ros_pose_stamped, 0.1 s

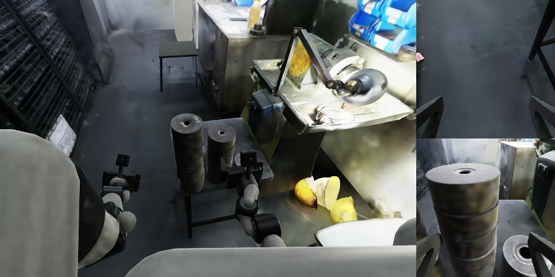R 507 -65 203, 98 17 -11, 17 -98 0, 88. L 577 361 -1, 75 10 -66, -2 -98 -18, 89. Base. Camera 64 58 723, 72 -5 -69, -3 -100 4
right_pose: {position: {x: 0.5072, y: -0.0655, z: 0.2035}, orientation: {x: -0.741, y: -0.066, z: -0.666, w: 0.056}}
right_gripper: {position: 0.0883}
left_pose: {position: {x: 0.5772, y: 0.3608, z: -0.0011}, orientation: {x: -0.909, y: 0.046, z: -0.407, w: 0.078}}
left_gripper: {position: 0.0893}
base: {forward: 0.0000, left: 0.0000, turn_left: 0.000}

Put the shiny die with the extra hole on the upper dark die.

right_pose: {position: {x: 0.5062, y: -0.0799, z: 0.1758}, orientation: {x: -0.754, y: -0.066, z: -0.652, w: 0.055}}
right_gripper: {position: 0.0900}
left_pose: {position: {x: 0.5772, y: 0.3608, z: -0.0010}, orientation: {x: -0.909, y: 0.046, z: -0.407, w: 0.078}}
